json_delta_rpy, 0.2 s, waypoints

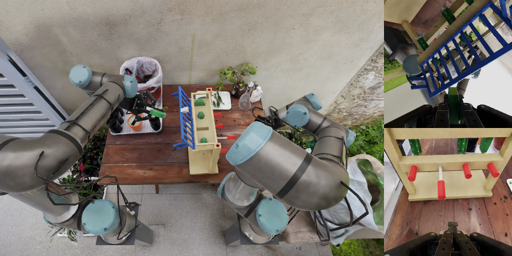R 380 -293 142, 0 63 -77, 100 -1 -1, 0. L 356 105 345, -37 -92 -8, 73 -34 59, 15. Camera -134 -17 1036, 52 0 -85, 0 -100 0

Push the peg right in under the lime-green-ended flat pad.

{"right": {"position": {"x": -16.1, "y": 14.9, "z": -11.8}, "rotation": {"roll": 0.5, "pitch": -0.2, "yaw": 3.9}}, "left": {"position": {"x": -14.2, "y": 14.2, "z": -109.4}, "rotation": {"roll": 1.0, "pitch": 15.1, "yaw": 22.3}, "grip": 0.17}}
